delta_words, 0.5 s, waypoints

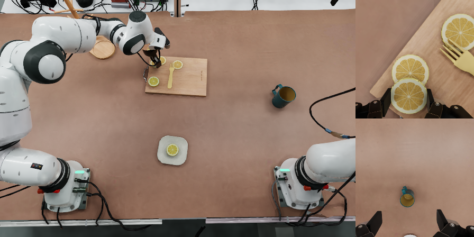R 579 553 634, -2 100 -6, 100 2 3, 88. L -126 1002 716, 11 99 7, 54 0 -84, 57. Camera 1029, 0 93 36, 100 0 0

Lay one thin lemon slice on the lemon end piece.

R right 0 L right 14 up 50 near 72 tipnear 1 tipleft 1 close 12
